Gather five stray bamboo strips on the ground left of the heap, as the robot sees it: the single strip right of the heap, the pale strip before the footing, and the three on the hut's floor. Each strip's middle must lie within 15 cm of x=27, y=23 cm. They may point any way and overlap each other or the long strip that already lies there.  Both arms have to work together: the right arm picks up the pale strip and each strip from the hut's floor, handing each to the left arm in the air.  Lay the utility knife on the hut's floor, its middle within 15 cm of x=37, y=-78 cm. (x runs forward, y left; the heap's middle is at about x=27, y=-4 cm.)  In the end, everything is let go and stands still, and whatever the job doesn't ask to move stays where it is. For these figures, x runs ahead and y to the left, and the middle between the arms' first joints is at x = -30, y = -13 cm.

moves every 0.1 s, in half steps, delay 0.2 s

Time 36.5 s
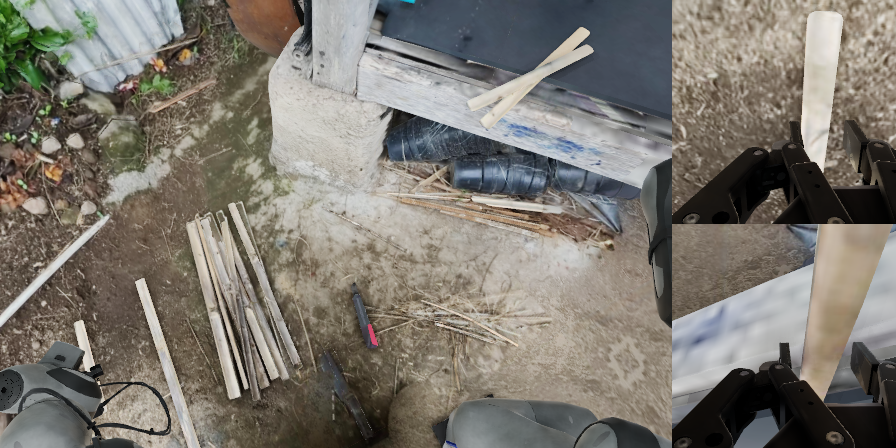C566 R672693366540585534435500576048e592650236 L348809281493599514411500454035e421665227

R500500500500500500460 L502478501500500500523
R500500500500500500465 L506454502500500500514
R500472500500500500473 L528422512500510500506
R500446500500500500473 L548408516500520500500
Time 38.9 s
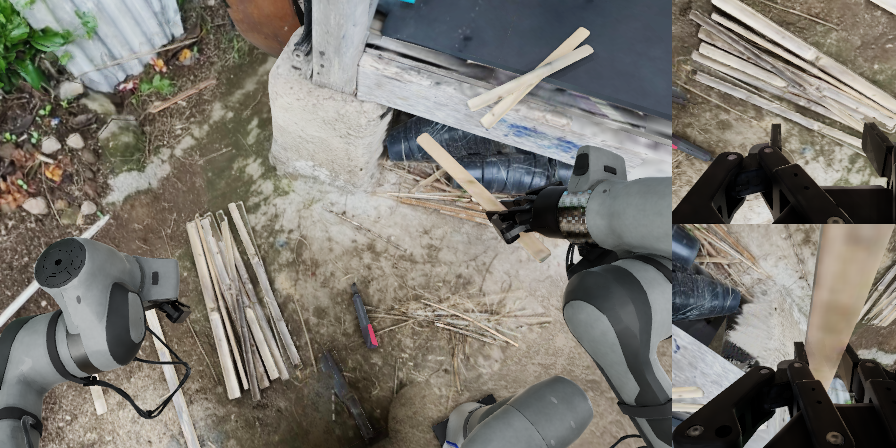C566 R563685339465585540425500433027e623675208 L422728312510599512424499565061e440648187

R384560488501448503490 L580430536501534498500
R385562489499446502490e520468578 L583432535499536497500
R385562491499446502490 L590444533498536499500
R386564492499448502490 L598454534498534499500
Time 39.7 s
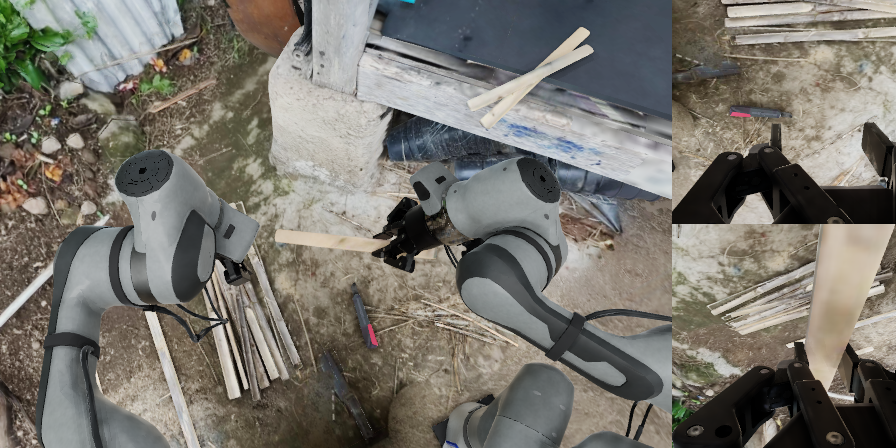C566 R514710331447585503494500400027e629664239 L459706325514599505465500594061e446650202

R472510499501486503490 L594544513501524498500
R494502500 L576568514501516498500
R504498502 L544564510501508498500
L524542506
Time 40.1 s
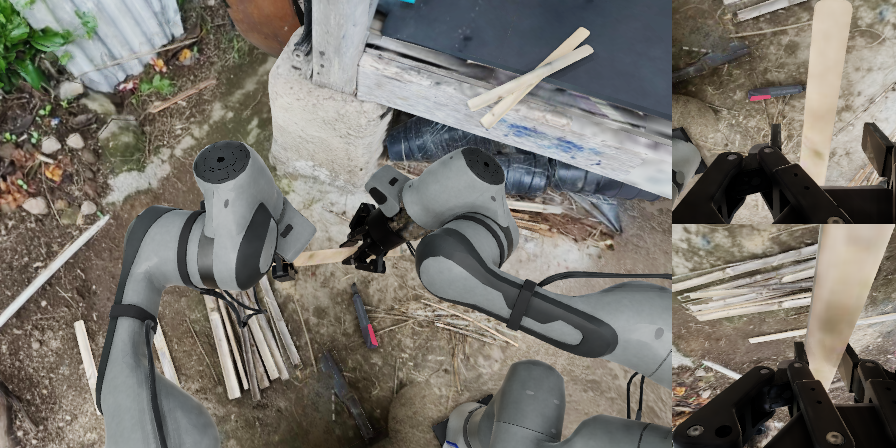C566 R503717331447584493512499401027e624659252 L479712327515599502485500599061e450652208

L504510502
L504504500
L506500500
L506500500
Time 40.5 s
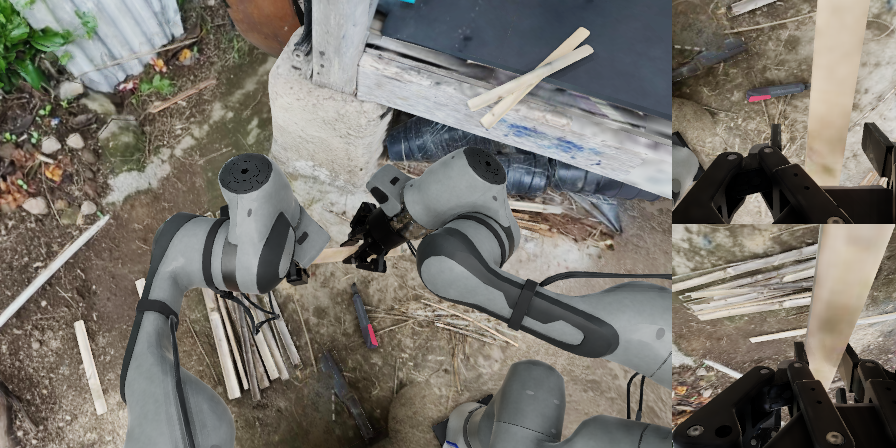C566 R503716331447584493512500401027e624659251 L483719328515599501487500599061e451653210

L504500500
L504500500
hold
hold
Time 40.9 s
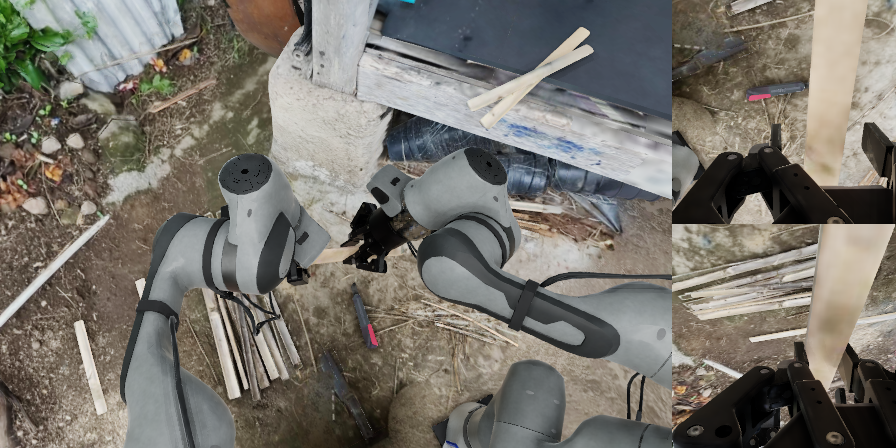C566 R503716331447584493513500401027e624659251 L483719328515599502487500599061e451653209

hold
hold
L502500501500500500460
L502502501500500500460
L499500502500500500460
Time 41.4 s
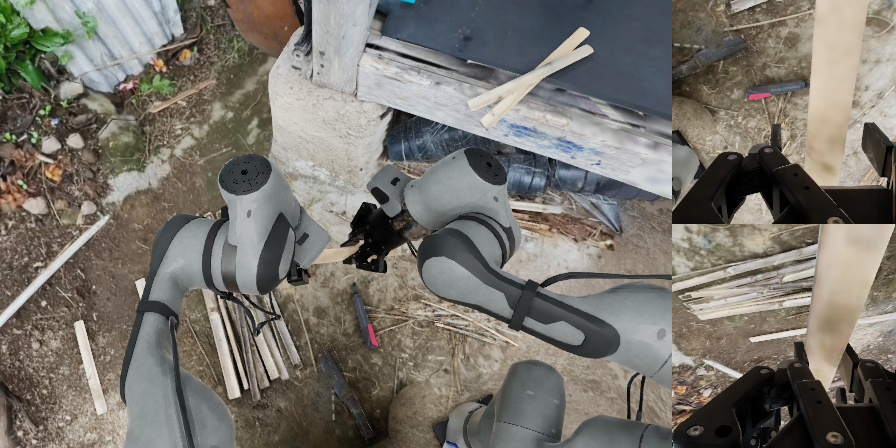C566 R503716331446584493512500401027e624659251 L483719328516599502488500599059e451653209

L499500502500500500460
L500500500500500500461
L502500501500500500470
L502500501500500500473
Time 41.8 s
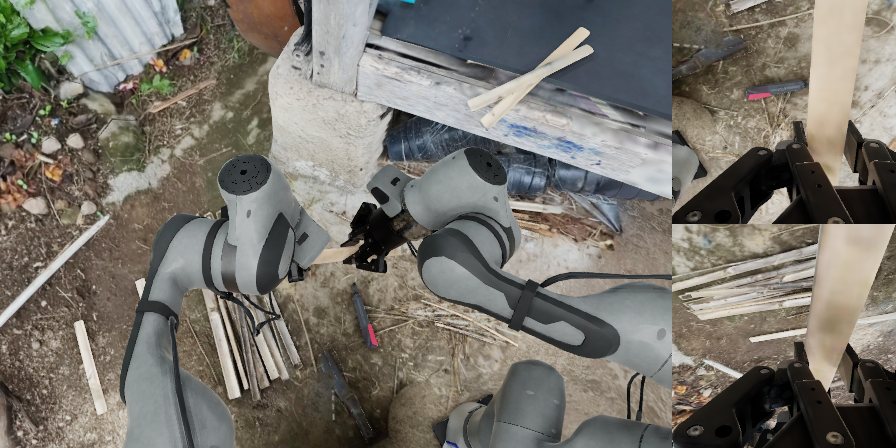C566 R503716331446584493512500401027e624659251 L483719328516599502488500599029e451653209

L502500501500500500474
R498498499500500500519 L502500501500500500474
R498498499500500500519
R517480505500500500519 L477514497
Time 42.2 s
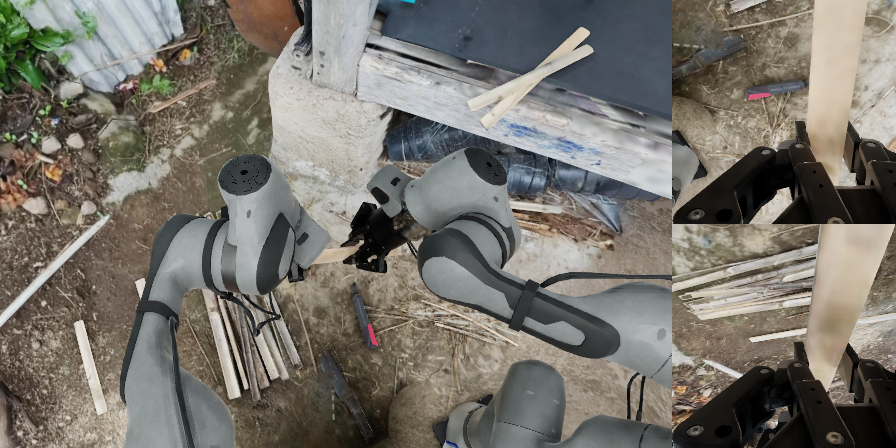C566 R503716331446584493512500401027e624659251 L483719328516599502488500599027e451653209

R537464509500500500512 L451528493
R562452528498522499500 L410552478500482500490
R567456541498544499500 L394562464503462499490
R564468550502558496500 L388568456503456499490
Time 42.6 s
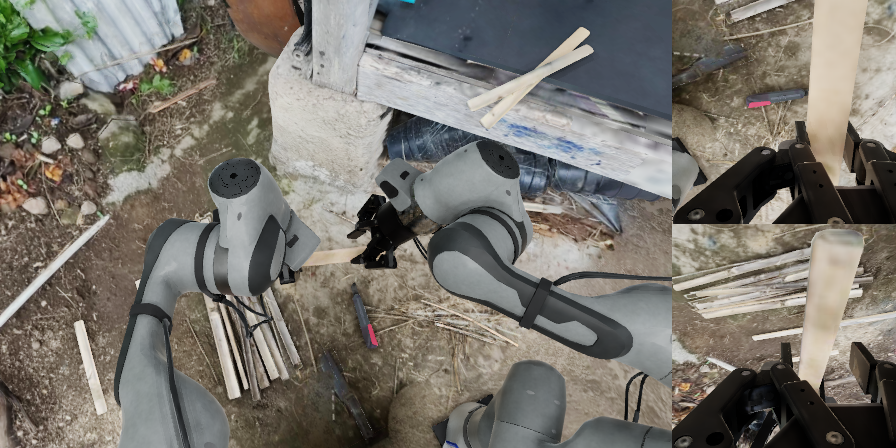C566 R508711333446584495509500400046e626660248 L477723328515599502485501599027e449652208

R557474550501562498500 L390568457502456501490
R557476556501562498500 L391566459501456503490
R559474557501562498500 L391566461501456503490
R557472556501562498500 L390566457502456501490
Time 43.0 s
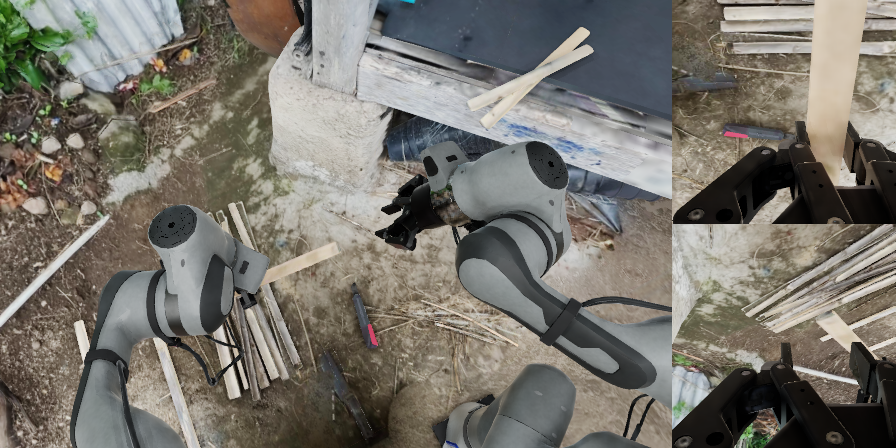C566 R521704344449584517468499405046e625662236 L454737320515599507454501589027e444649198

R557474556501562498500 L390566458502456501490
R558476559499562497500 L390566458502456501490
R558474559499562497500 L391564459499456502490
R556470558499562497500 L391564459499456502490
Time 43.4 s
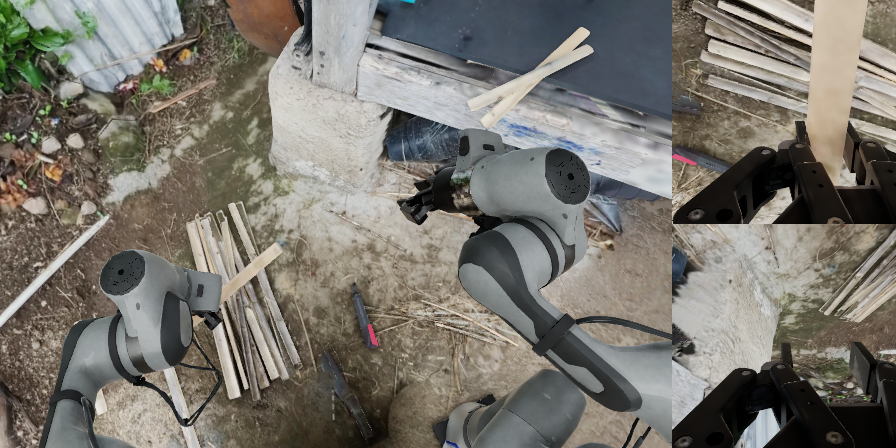C566 R534698356461584538429499429046e616660227 L431751312512599511427501569027e441649192

R558472559501562498500 L391566461501456503490
R558472559499562497500 L389570460501456503490
R559472557498562499500 L389568460499456502490
R558470559498562499500 L392566464500456500490
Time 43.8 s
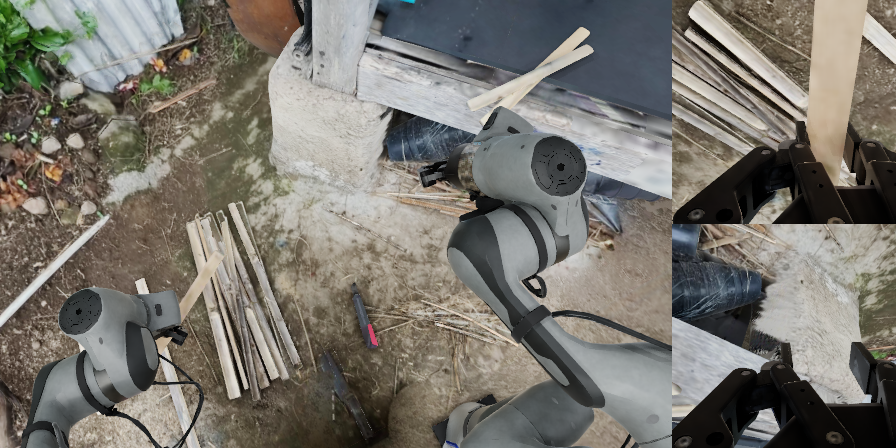C566 R546692368482584551405499468046e603656225 L408764303507599514409500541027e439649193

R559470557499562497500 L392566464502456501490
R559472557499564497500 L394570462502456501490
R556470558499564497500 L396572463500456500490
R558472559498562499500 L401580467500456500490
